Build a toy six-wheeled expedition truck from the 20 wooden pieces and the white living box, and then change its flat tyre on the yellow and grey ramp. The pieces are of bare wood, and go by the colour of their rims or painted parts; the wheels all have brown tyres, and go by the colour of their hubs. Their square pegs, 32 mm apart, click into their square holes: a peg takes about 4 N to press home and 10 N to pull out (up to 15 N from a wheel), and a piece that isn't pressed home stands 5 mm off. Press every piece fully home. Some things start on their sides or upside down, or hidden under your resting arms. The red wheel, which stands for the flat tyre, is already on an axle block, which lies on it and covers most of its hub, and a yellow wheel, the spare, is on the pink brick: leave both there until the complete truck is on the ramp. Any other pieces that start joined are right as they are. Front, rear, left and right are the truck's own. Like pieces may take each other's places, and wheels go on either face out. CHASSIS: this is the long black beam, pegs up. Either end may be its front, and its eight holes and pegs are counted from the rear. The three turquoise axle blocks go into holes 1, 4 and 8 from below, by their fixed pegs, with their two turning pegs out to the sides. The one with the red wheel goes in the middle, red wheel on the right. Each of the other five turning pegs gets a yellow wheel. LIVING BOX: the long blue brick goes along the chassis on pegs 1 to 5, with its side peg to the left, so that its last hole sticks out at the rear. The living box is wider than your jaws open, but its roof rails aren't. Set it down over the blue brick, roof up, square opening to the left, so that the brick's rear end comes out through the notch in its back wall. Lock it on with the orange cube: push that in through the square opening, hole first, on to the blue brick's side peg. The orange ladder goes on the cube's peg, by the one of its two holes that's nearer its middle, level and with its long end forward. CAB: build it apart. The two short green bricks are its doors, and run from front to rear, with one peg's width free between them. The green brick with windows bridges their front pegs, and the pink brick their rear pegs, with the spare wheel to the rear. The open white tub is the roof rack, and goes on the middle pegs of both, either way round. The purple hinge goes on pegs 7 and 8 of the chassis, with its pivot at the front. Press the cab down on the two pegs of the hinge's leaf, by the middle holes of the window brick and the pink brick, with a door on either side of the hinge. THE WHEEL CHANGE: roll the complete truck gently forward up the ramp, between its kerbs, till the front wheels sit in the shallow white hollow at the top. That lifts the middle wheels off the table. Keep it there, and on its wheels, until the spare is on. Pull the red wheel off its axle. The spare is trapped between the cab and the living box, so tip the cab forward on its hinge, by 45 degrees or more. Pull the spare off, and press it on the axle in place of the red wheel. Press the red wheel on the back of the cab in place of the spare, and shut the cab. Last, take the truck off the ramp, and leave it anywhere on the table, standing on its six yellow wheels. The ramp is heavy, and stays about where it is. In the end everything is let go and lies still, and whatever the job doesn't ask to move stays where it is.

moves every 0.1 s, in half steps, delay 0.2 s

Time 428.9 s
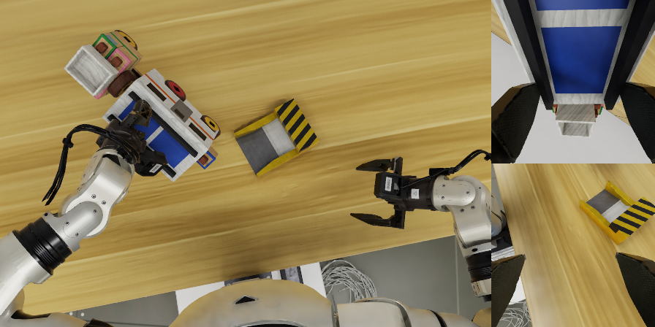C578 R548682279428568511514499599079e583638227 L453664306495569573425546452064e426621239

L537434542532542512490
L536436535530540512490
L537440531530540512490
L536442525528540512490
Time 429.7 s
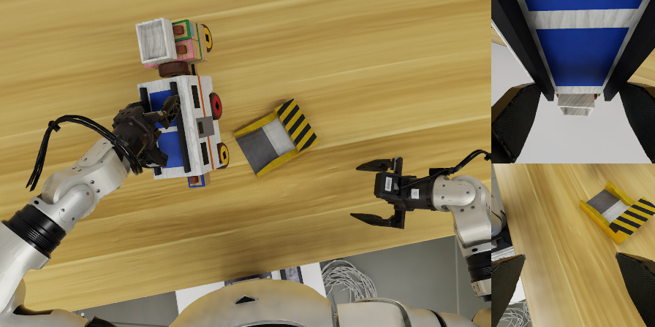C578 R548682279428568511514499599079e583638227 L463661311524561576407536500064e427619240

L529456510522540514490
L527458507520540514490
L526462505518540514490
L518468501515538515490
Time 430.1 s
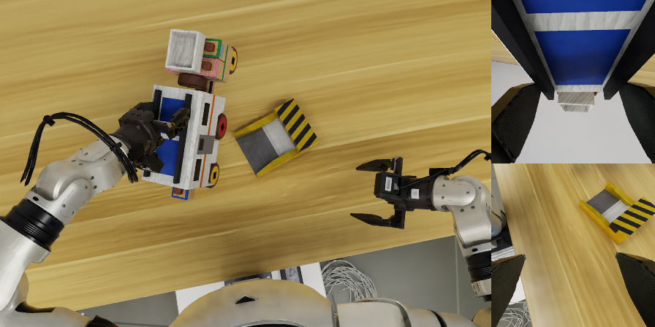C578 R548682279428568511514499599079e583638227 L468662309538563568407525529064e428619242

L515474499511538516490
L511476496511536518490
L511480496509536518490
L508486491508534520490
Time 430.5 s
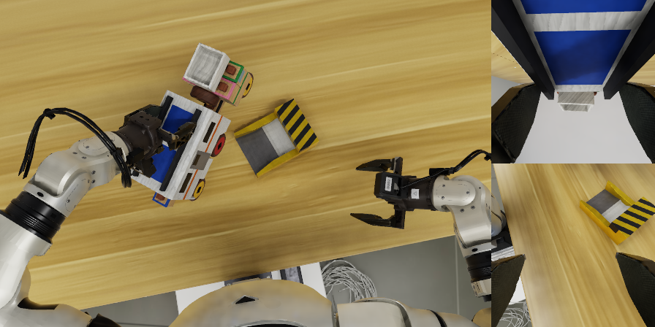C578 R548682279428568511514499599079e583638227 L469665305545570556415515550064e430617243

L504492489506534522490
L501496484504534523490
L499500482501534525490
L496502479499530526490
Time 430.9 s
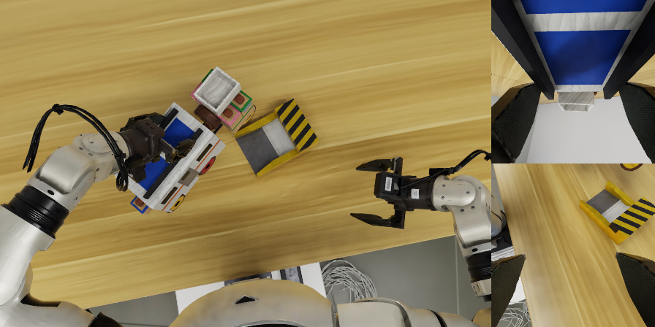C578 R548682279428568511514499599079e583638227 L469669300545579542426507567064e431616245

L492504478496528530490
L490506478494526531490
L488506475494524531490
L485506475492518533490
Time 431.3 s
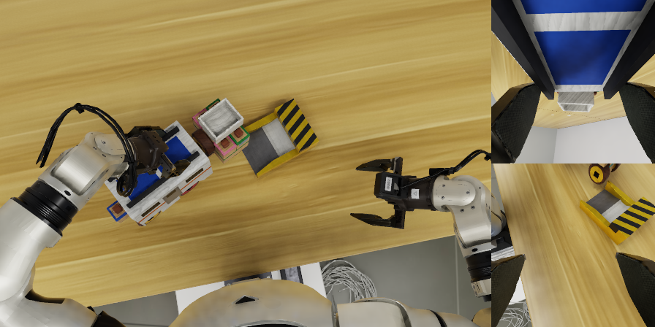C578 R548682279428568511514499599079e583638227 L467673294538588529437501578064e433614247

L483504474491516535490
L485506471492512531490
L488510469495508526490
L491510472495504517490
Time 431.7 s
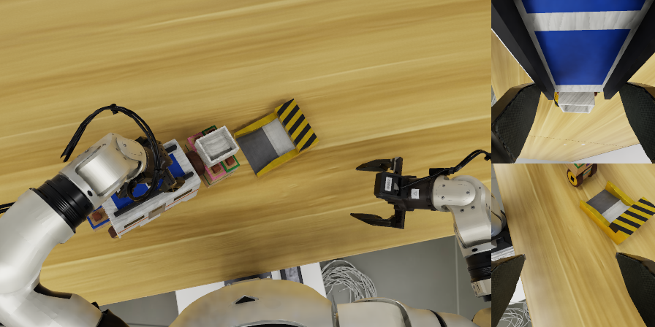C578 R548682279428568511514499599079e583638227 L465676288520597517448496585064e436612249

L501510486498502508490
L504512503
L503514507
L504510509e507494503
